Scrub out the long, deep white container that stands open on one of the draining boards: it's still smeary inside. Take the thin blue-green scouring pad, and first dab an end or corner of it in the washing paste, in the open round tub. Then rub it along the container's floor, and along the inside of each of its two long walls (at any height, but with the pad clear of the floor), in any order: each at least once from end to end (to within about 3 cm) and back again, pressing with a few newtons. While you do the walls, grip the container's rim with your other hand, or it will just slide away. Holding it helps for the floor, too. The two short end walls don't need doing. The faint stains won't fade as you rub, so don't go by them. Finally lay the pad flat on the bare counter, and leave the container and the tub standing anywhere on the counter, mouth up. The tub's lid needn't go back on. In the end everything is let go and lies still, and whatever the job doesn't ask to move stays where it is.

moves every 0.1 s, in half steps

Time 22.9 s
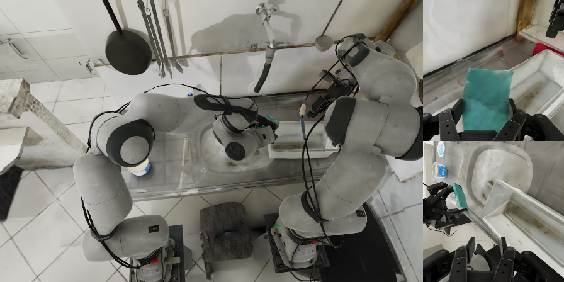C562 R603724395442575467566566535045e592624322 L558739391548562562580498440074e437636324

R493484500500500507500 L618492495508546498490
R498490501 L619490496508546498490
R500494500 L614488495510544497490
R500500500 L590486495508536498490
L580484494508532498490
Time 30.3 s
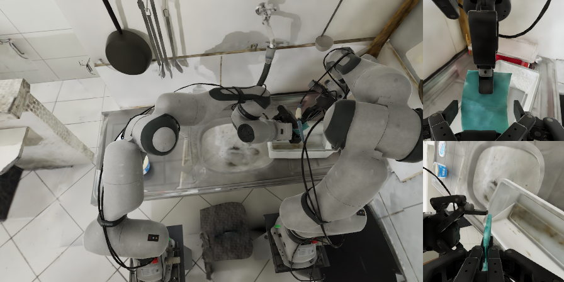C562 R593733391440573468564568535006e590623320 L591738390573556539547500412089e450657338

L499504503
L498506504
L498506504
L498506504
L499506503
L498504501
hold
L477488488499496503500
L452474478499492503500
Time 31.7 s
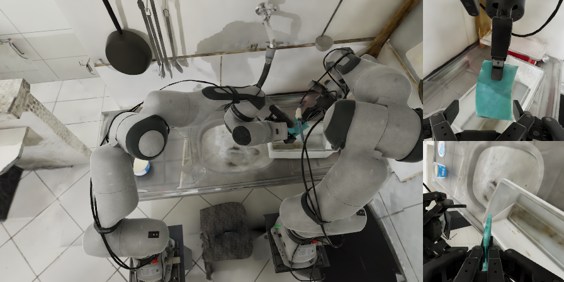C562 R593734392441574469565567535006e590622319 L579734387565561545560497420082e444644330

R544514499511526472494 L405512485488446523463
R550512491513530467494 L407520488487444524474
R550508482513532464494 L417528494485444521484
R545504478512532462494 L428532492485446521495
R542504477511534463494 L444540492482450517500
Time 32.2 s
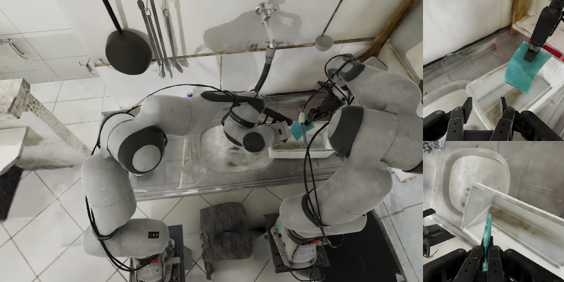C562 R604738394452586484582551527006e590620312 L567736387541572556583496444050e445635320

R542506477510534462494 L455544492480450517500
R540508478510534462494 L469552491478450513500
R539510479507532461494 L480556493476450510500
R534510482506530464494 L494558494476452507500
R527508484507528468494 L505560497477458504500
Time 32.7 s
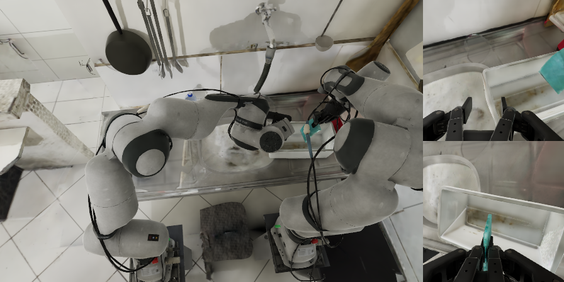C562 R613740393470595494595530513006e590617302 L562742387521580556596495471051e449635319

R524506486506524471494 L511560496477464504500
R512502486505516481494 L511552496480476502500
R511500487504514484494 L510548494483480503500
R511500487502514485494 L509546495483482503500
R513502487501514483494 L508544493483480503500
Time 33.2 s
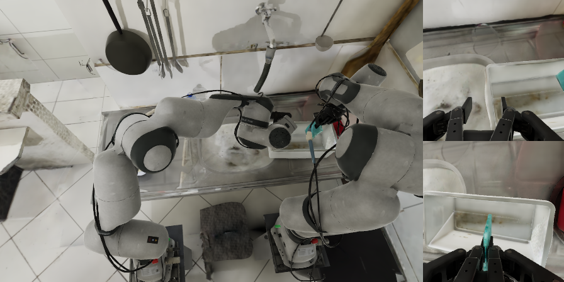C562 R617742393481598498598520504006e589616298 L563747388514584553599492486051e452639323

R513502487501514483494 L508544490483480503500
R516502488503514482494 L508544490484480505500
R513500487503512486494 L507542489486484504500
R507498489503508489494 L507536489489490504500
R502496487503506493494 L504530488490494506500
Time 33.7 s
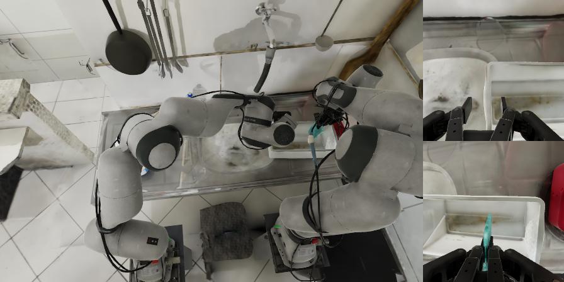C562 R619743393487599498599513499006e589616297 L564750388511586550599491495051e454642325

R500496488503504493494 L502526487491496505500
R500496488504504495494 L502524487492496507500
R500496488504504495494 L501522486492498507500
R498496489 L502520487494498506500
R498496492 L502514492495500503500
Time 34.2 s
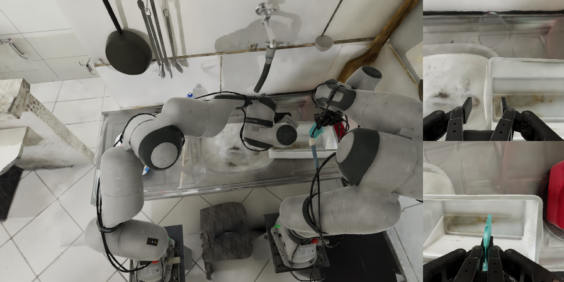C562 R619742392489599500599511498006e589616295 L564753387508587548600492498051e456644326

R498496497 L501508497
hold
L499498503
R501502502 L498496501
R501504502 L497496499
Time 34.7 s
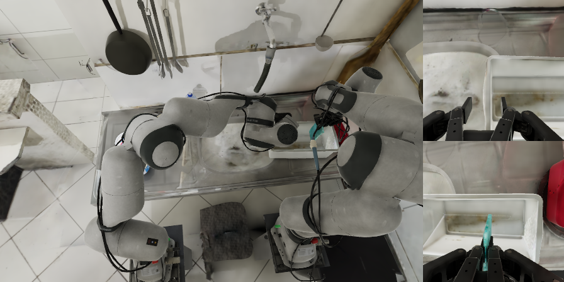C562 R619742391489599501599511497006e589616293 L565754387507588547600493498051e456645327

R501504502 L497496499
R504504502 L497496499
R504504502 L497496499
R504504502 L497496499
R502504503 L497496499
R502502503 L497496499
R502502503 L497498499
L497498499
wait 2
R502498503 L496500498
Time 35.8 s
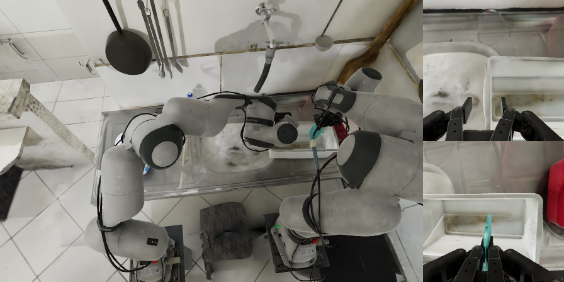C562 R619742391489599500599511497006e589616294 L565753387508588547600493497051e456645327

L496500498
L496500498
L496500498
hold
hold
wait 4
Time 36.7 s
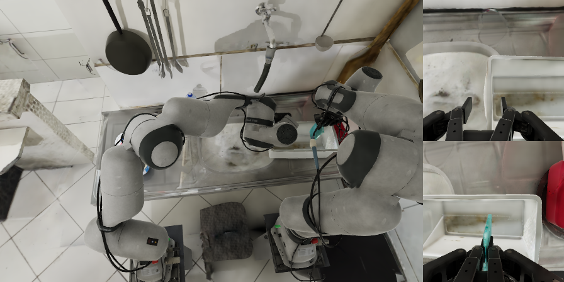C562 R619742391490599500599510497006e589616294 L564753387507588547600493497051e456644327

hold
hold
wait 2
R513522499499500487494 L503518498
R529544499497500472494 L505536497
R543566498497500460494 L507552496
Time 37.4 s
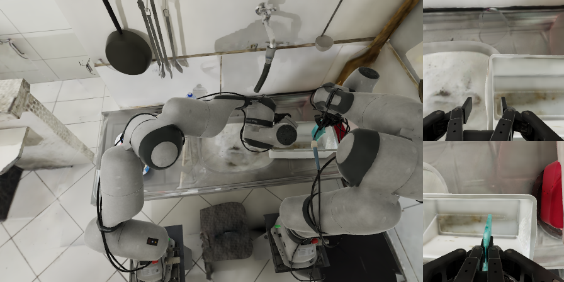C562 R622744391497600499600503498006e589616296 L563754386507588546600494497051e456645327

R546582498497502455494 L511564498
R541586499499504459494 L518572499
R537582499501504462494 L525576499
R524560502502504476494 L526560501
R518550503504504484494 L525542503
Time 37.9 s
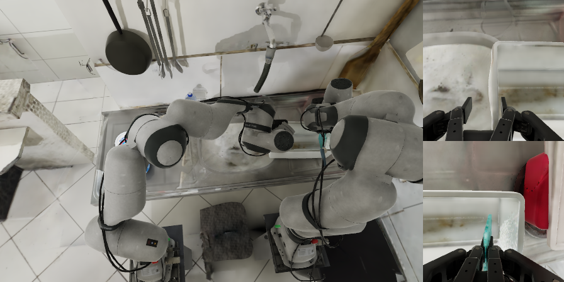C562 R630758390521598496598479499006e589618306 L562764384505589546600495498051e457647328

R514544503504504488494 L526526508
R510532505505504490494 L526516512504502495500
R507532503505502492494 L526514512504502495460
R505530504506502494494 L526514512504502495460
R505528504504502495494 L524514509502500496460
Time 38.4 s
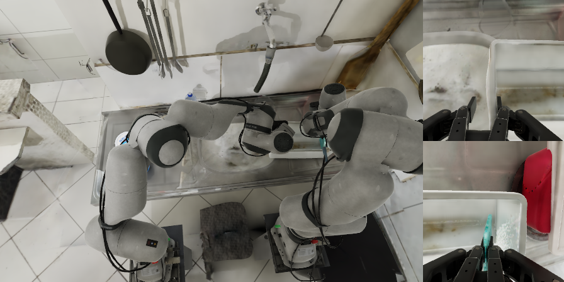C562 R632764391526596495597474500006e589619312 L563765385507588547600494497032e458649329

R504522502505504497494 L517512506501500497463
R504520502505504497494 L509510504500500500473
R505518504505502497494 L502506503500500500483
R505522504505502497494 L497506502500500500487
R507526503505502497494 L496506500498500501487
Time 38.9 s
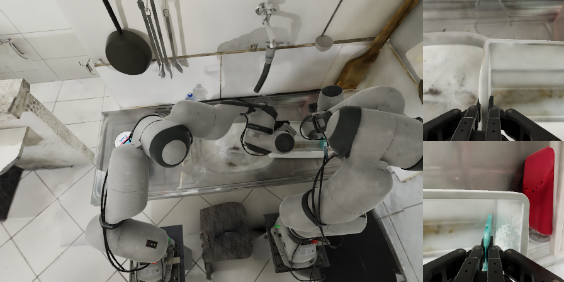C562 R633765391528596496596472500006e590620313 L566765386508588547600493497014e460650330

R507528503505504497494 L495506499498500501487
R505528501 L495506499
R504528500 L493506497
R504528500 L493506497
R503528498 L493506497
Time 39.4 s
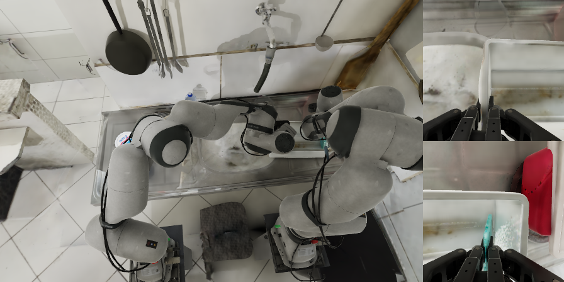C562 R633766391529596497596471499006e590620314 L566766386508588547600493497014e460650330

R503528498 L493506497
R503528498 L495506496
R503528498 L495506496
R503528498 L495506496
R503528498 L495506496
R503528498 L495506496
R503528498 L495506496
R503528498 L495506496
R503528498 L495506496
R503528498 L493506497
R503528498 L493506497
R480520493498500508494 L495506496
R456514489495496515494 L495506496
R437514489494496522494 L495506496
R422514486495498526494 L495506496
R411514483496498528494 L495506496
R408516478494498529494 L495504496
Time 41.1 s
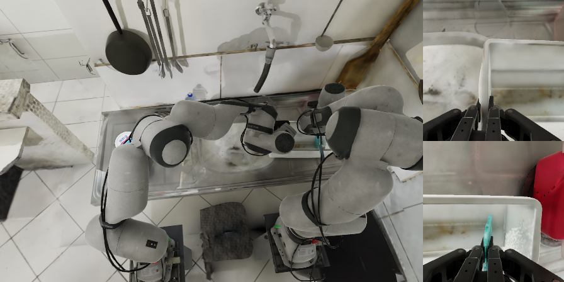C562 R628765393520598496598480500007e589620313 L566766386508588547600493497014e460650330

R407516474494498529494 L495504496
R410518470494498529494 L495504496
R409518468494498529494 L495506496
R409520466494500529494 L495504496
R408520464492500530494 L495504496
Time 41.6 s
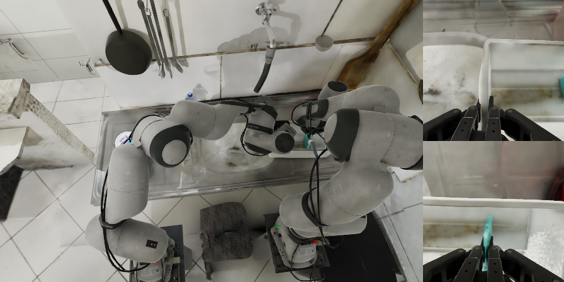C562 R615765394503600496600497500007e588620313 L566766386508588547600493497014e460650330

R408522464492500530494 L495504496
R408522464492498530494 L495504496
R408524464492498530494 L495506496
R408524464492498530494 L495506496
R407526465492498530494 L495504496
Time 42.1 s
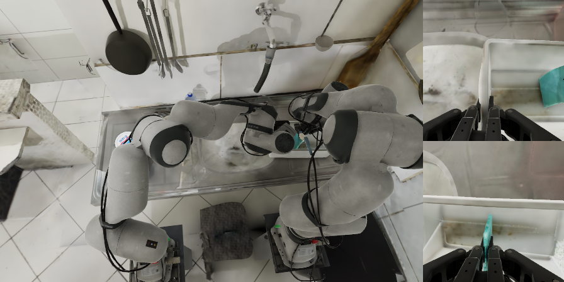C562 R604766394488599497599512500007e587620313 L566766386508588547600493497014e460650330

R407526465492498530494 L495504496
R409528466492498530494 L495504496
R414528470494498529494 L495504496
R420528471494500529494 L495504496
R422528475494500529494 L495504496
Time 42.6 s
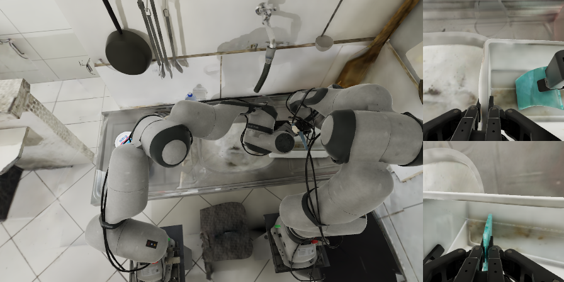C562 R591767392471596496596529500007e586620314 L566766386508588547600493497014e460650330

R423526476493500527494 L495504496
R422526479495498526494 L495504496
R421526482495498526494 L495504496
R424526485495500526494 L495504496
R425524487495500526494 L495504496
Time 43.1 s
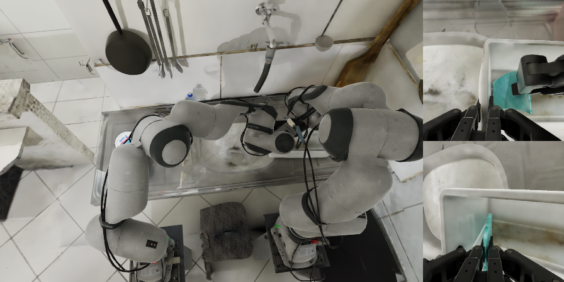C562 R580768391458591496591542501007e586621316 L566766386508588547600493497014e460650330

R446522488495500519494 L495504496
R453520488495498515494 L497504495
R485516490496500505494 L499504494
R514514496498504497494 L500504493
R542512500499506491494 L500504493
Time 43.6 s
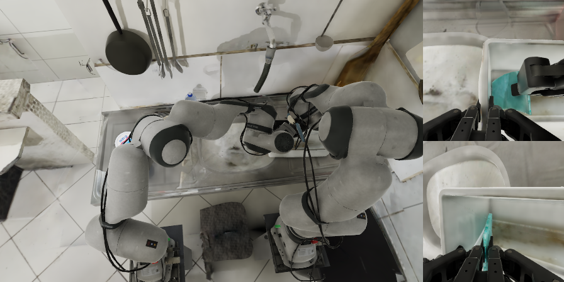C562 R579769392454589497589546500007e587621317 L565766386508588547600493497014e459650330

R573510505502510485494 L500504493
R586506504501508478494 L500504493
R589502500501508474494 L500504493
R580498497499506471494 L500504493
R574496495499506471494 L500504493
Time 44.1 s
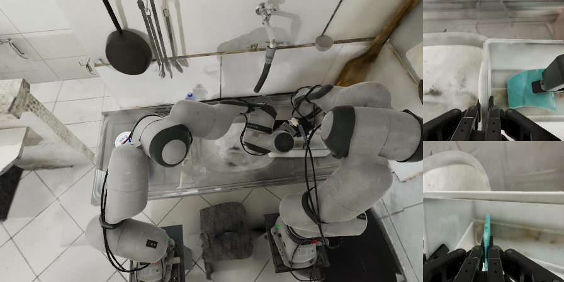C562 R590768393463593498593537499007e588621316 L565766386508588547600493497014e459650330

R575496493499506471494 L500504493
R574496491499508471494 L500504493
R573496489500508469494 L500504493
R571496486500506469494 L500504493
R568498485500506469494 L500504493
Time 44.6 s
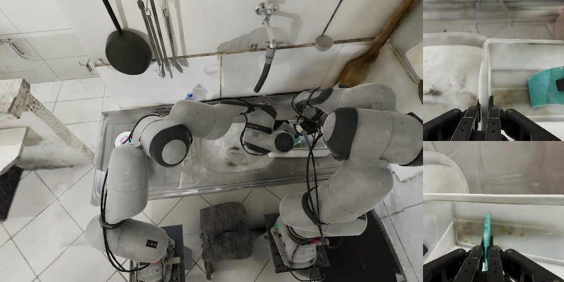C562 R602767393478597497597522499007e588620314 L565766386508588547600493497014e459650330

R564498483500506472494 L500504493
R563500481500506472494 L500504493
R562502479500506472494 L500504493
R562502479501506471494 L500504493
R560504480502506473494 L500504493
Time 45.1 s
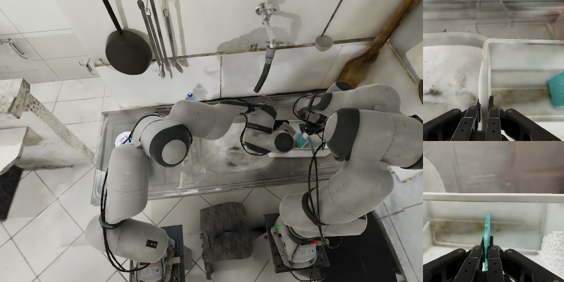C562 R613766393493600496600507499007e589620313 L565766386508588547600493497014e459650330

R559506478501506474494 L500504493
R559506478501506474494 L500504493
R560506480501506474494 L500504493
R559508481501506474494 L500504493
R555508483501506474494 L499504494
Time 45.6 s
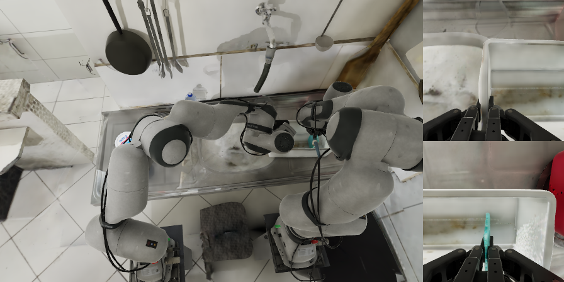C562 R624765391509599495600491499007e589620313 L565766386508588547600493497014e459650330

R555510486502504476494 L499504494
R552510490502504476494 L499504494
R553510491502504476494 L499504494
R553512491502504476494 L500504493
R555512495503504477494 L500504493
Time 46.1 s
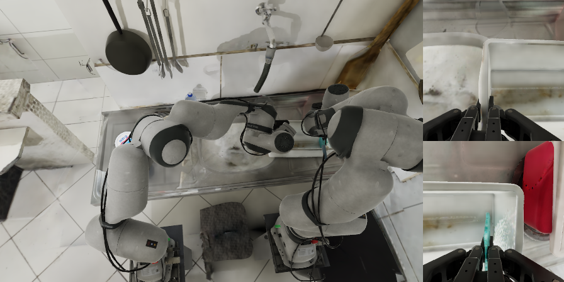C562 R635765389524597494597475499007e590620313 L565766386508588547600493497014e459650330

R538512498502504485494 L499504494
R523512500502504492494 L499504494
R517512501503504493494 L498504492
R500480493500504507494 L498504492
R483450487497502518494 L498504492
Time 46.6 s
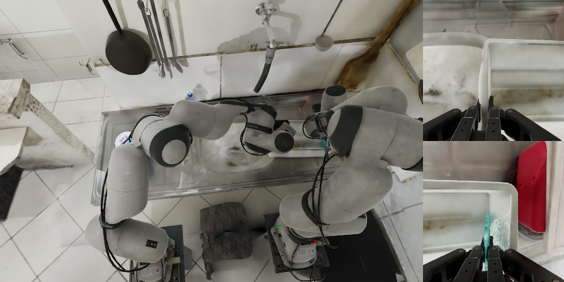C562 R637765389528596494596472499007e590620314 L565766386508588547600492497014e459650330

R483450487497502518494 L498504492
R484454489500500512494 L498504492
R487468489501500506494 L498504492
R486482488 L498504492
R486490488 L498504492
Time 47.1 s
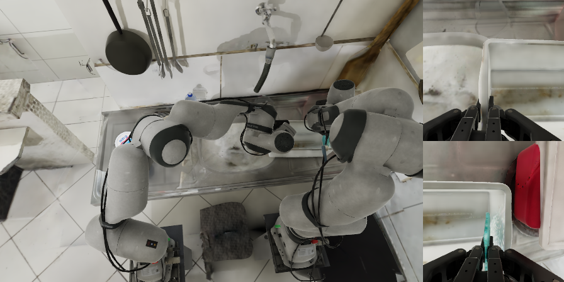C562 R636760389522597492597477499006e590619310 L565766386508588547600492497014e459650330

R486492488 L498504492
R487492489 L498504492
R489492490 L498504492
R494494494 L498504492
R498496497 L498504492
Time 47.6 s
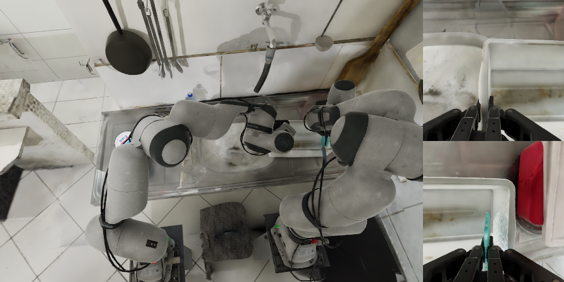C562 R635759387521598492598479499006e590618307 L565766386508588547600492497014e459650330

L498504492
L498504492
R501504502 L498504492
R501504502 L498504492
R501504502 L498504492
R502504503 L498504492
R502504503 L498504492
R502504503 L498504492
R502504503 L498504492
R504506479499502498494 L498504492
R505508457497506499494 L498504492
R506508436496508498494 L498504492
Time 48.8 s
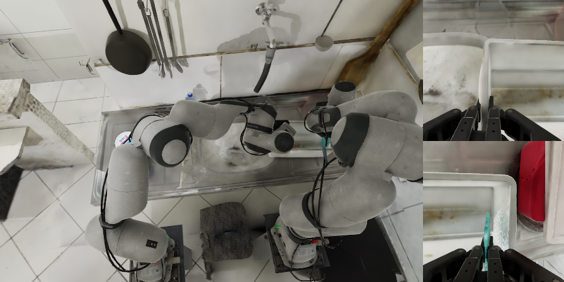C562 R635760385520598491598480498006e590618306 L565766386508588547600493497014e459650330

R507506421496510498494 L498504492
R507502410497512495494 L498504492
R506500405497512495494 L498504492
R504496425498510497494 L497504495
R503498442498508497494 L495504496
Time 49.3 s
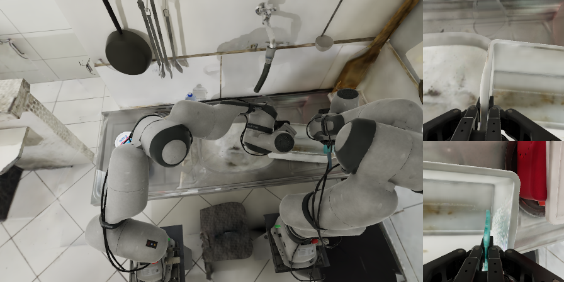C562 R635760375520597489598479493007e590617301 L566766386509588547600493495014e459650330

R480500456497504507494 L493504497
R459504462496502512494 L493504497
R441504468496502521494 L493504497
R429504470495502526494 L493504497
R422504475494502529494 L493504497
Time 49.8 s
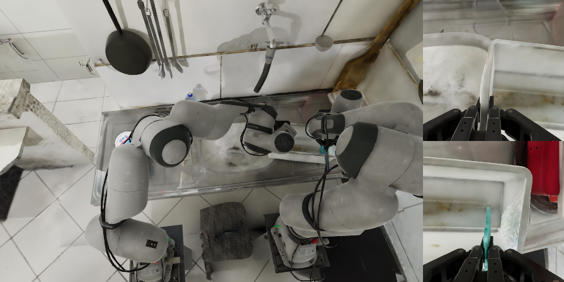C562 R629760374511599489599488492007e589616299 L566766386509588547600493494015e459650330

R422504475494500529494 L493504497
R423504476494500529494 L493504497
R424504478492500530494 L493504497
R425504480493500532494 L493504497
R425504480493500532494 L493504497
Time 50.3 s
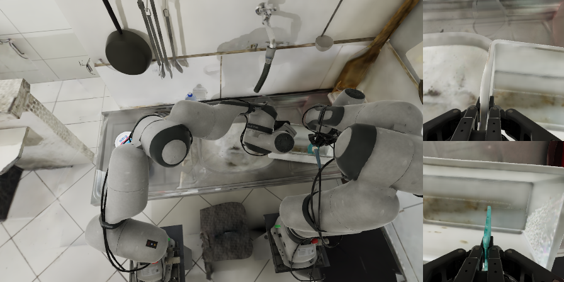C562 R617761375494599489600505492007e589616299 L566766386509588547600493494015e459650330

R426504481492500530494 L495504499
R427506483492498530494 L495504499
R427508483492498530494 L495504499
R427512483492498530494 L495504499
R430514484492498530494 L495504499
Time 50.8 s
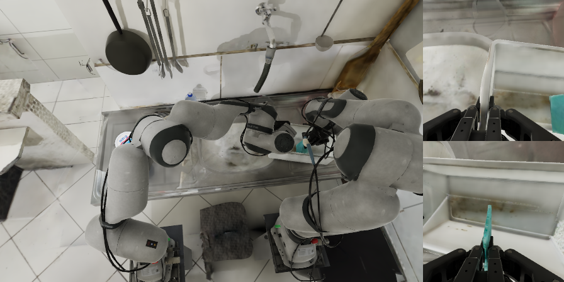C562 R606760376477597490597523492007e589616299 L566766386509588547600493495015e459650330

R430516484492498530494 L495504499
R430518484491498531494 L495504499
R430520484490496529494 L495504499
R428520485490496529494 L495504499
R427522483490496529494 L495502499
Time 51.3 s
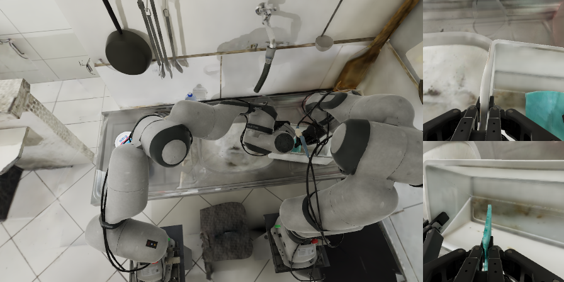C562 R594761378460591490592539493007e588617304 L566766386509588547600493495015e459650330

R428522485490496529494 L495502499
R428522485490496529494 L495502499
R426522486490496529494 L493502500
R426524486490496529494 L493502500
R424526485491494528494 L494502501
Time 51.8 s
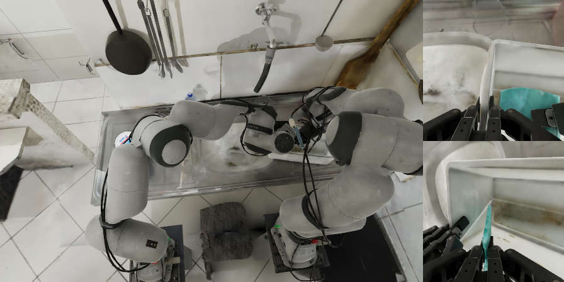C562 R584762379446584490584553494007e588619310 L566766385509588547600493495015e459650330

R424526485491494528494 L494502501
R442524481491494520494 L494502501
R454520478490494515494 L496502500
R483518480490496503494
R509516483491498496494
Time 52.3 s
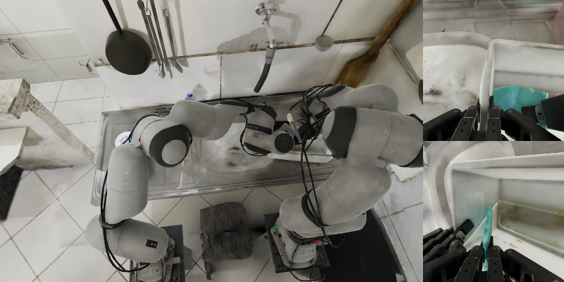C562 R580763381440579490580560494007e588620315 L565766386508588547600494495015e459650330

R535514488492500491494
R561514494492500484494
R577510489491500477494
R585504486490502471494
R584500485490502468494
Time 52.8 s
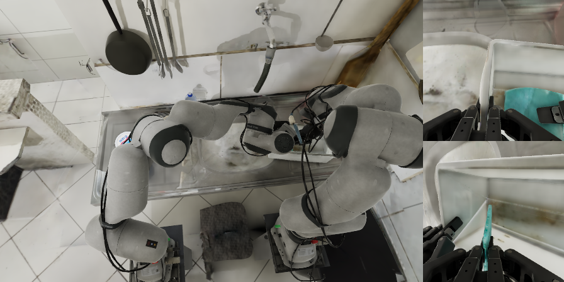C562 R588764380446583488584554494007e589620314 L565766386508588547600493495014e459650330

R580494485492502467494
R577488484494502466494
R574486484494502466494
R573484482494504466494
R571486483494504466494
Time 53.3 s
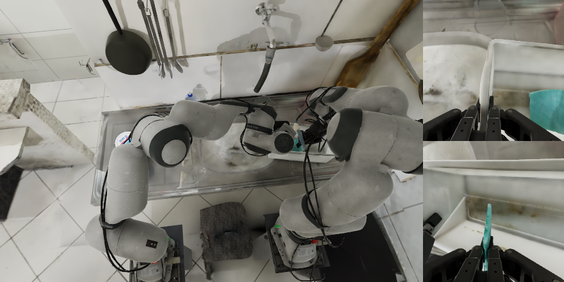C562 R600763378461591484592539493007e589619311 L565766385508588547600493495014e459650330

R570488481497504467494
R570488481497504467494
R569490479497504467494
R569490479497504467494
R568492478497504467494
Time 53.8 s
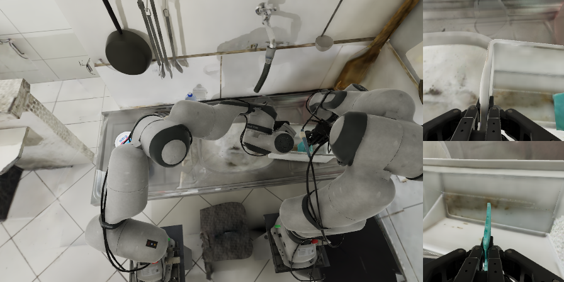C562 R610761377475595481597524493007e589618308 L565766385508588547600493495014e459650330

R568492478497504467494
R569494475498504469494
R569494475498504469494
R570496472498504469494
R570496472497504467494
